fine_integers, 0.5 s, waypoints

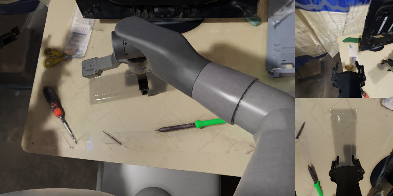R 377 -12 17, -3 14 -99, 98 18 0, 52. L 459 312 206, 77 -25 -59, -27 -96 5, 70. Camera 147 -195 844, 21 20 -96, 4 -98 -19
37696,-1203,1662,-19364,-23264,-1331,5158,45862,31246,20605,26347,-3326,13250,7040

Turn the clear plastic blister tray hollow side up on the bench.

37746,-1302,3979,-19403,-23236,-1318,4666,45862,31246,20605,26347,-3326,13250,7040
